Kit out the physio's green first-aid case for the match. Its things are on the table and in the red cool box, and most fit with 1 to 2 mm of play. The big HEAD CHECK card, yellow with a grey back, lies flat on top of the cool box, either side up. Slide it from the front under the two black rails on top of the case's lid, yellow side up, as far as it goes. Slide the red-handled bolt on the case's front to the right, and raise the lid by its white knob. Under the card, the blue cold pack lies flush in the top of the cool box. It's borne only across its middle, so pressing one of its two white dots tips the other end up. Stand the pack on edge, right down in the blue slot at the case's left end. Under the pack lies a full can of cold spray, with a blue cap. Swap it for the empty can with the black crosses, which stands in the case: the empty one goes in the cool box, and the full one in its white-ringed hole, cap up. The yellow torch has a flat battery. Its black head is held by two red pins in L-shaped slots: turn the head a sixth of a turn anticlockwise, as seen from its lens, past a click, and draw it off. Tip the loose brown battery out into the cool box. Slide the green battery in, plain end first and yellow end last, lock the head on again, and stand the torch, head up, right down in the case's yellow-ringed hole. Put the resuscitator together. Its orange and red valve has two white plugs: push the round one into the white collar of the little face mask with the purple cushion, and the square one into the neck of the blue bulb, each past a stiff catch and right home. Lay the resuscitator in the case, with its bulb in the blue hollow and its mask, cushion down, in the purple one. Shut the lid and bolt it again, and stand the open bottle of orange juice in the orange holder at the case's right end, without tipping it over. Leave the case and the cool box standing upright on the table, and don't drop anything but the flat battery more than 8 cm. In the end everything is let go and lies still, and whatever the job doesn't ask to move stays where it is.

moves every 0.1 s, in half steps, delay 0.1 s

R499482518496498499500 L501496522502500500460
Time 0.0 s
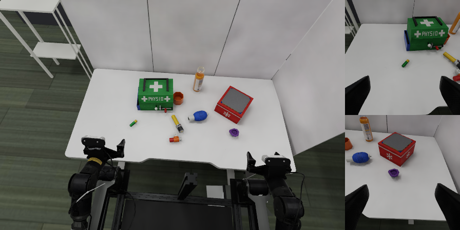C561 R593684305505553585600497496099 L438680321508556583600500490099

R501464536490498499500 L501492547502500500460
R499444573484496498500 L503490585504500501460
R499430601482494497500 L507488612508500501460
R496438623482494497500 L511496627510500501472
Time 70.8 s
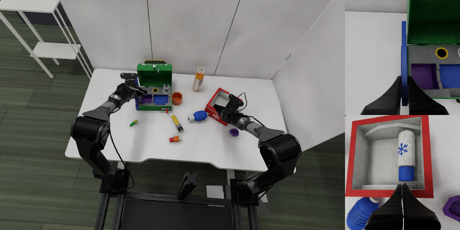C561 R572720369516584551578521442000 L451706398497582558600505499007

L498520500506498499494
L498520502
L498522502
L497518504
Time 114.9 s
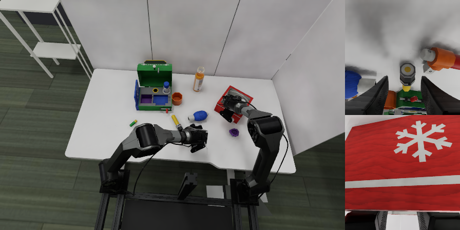C561 R598726391550577540436502577034 L520732348478583551408500460046

L496500499
hold
hold
hold
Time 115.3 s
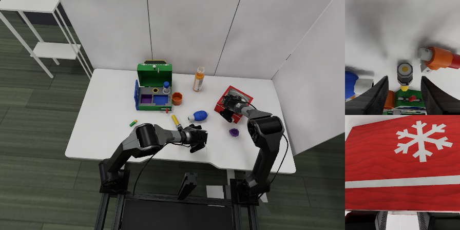C561 R598726391550577540436502576034 L519732348477583551408499460046

hold
hold
L499506504500502500490
L497514508500500500490
L494524515500500500495
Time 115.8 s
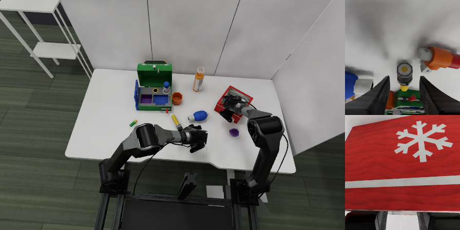C561 R598726391550577540436502576034 L519732348476583551408498460039

L491534521
L493536521
L493534521
L495526518
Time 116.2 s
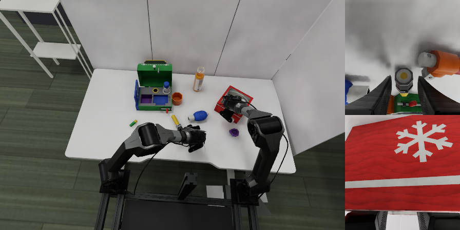C561 R598726391550577540436502576034 L517737351475582551408497460037

L498522514
L500514510
L501508506
L499504504
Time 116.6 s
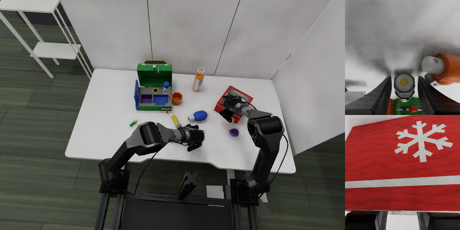C561 R598726391550577540436502576034 L516740353475582551408497460037

L500504502
L502504502
L502504502
hold
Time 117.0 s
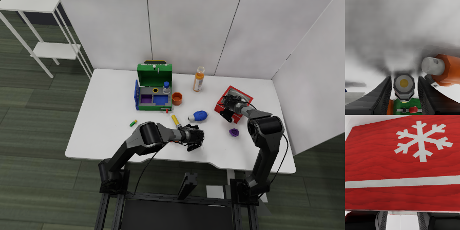C561 R598726391550577540436502576034 L516740353475582551408497460037

hold
hold
hold
hold
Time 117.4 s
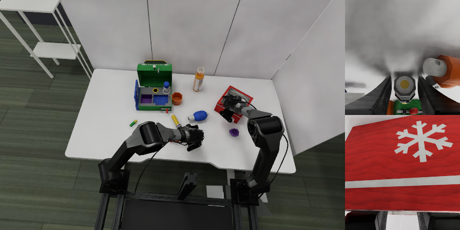C561 R598726391550577540436502576034 L516741353476583551408498460037

R500502500500500500514 L500498500500500502463
R500502500500500500510 L500498500500500500463
R500500500500500500508 L500498500500502500474
L500498500500500500474
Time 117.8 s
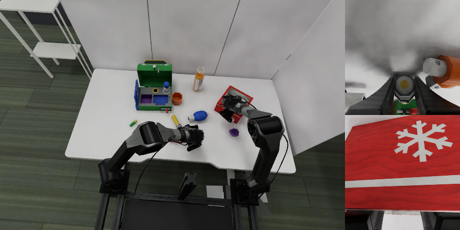C561 R598726391550577540436502576043 L516741353476583551408498460026

L500498500500500500474
hold
L500486500
L500474500
L502452502499496496490
L504432503500492490490
L514424504497472469490
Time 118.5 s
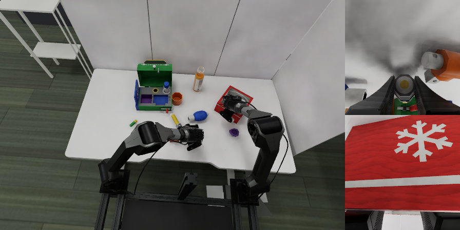C561 R598726391550577540436502576043 L516737353477583550408499460026

L521424507494456448490
L525430508489444438490
L527434508488440431490
L531434509486440431490
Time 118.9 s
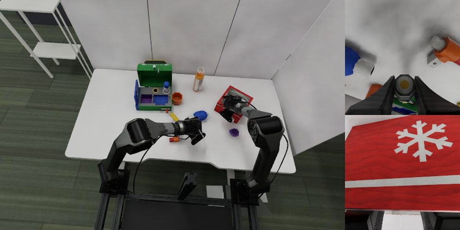C561 R598726391550577540436502576043 L519726354486589543422517440026

L533432511486438429490
L533430511484438431490
L532428513482436431490
R491490495 L528426514480436432490
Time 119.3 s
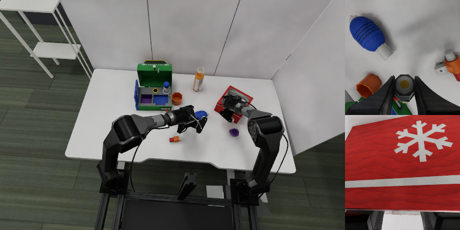C561 R598726391550577540436502576043 L522716358505594535456533416026

R483480489 L526424516480436432490
R474464482 L523424520478434432490
R463448476 L521424523478434434490
R449426492513496508500 L514426526476434434490
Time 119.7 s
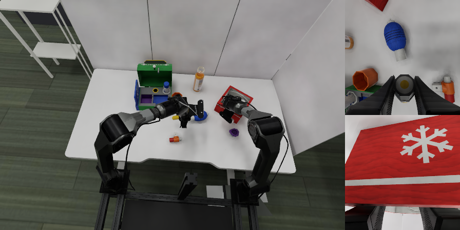C561 R597725388551577538437504578043 L524705362526592530501531405026

R442412509522496515500 L512424528476434434490
R426396537538494528500 L505426533473432435490
R411384555549492538500 L502428539471430435490
R393374567557490549500 L496432542469430435490
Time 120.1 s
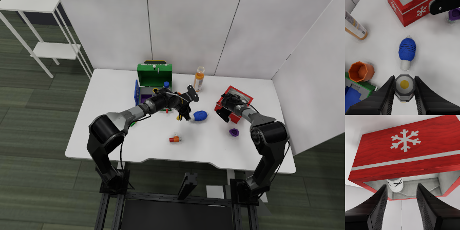C561 R589715387545578544438492578043 L523695367543585531544510411026

R382368571560490556500 L491434545469428435490
R378366560558488559500 L484440550467428436490
R375364552555488563500 L478444553467428436490
R370366541551486564500 L469452558465426438490
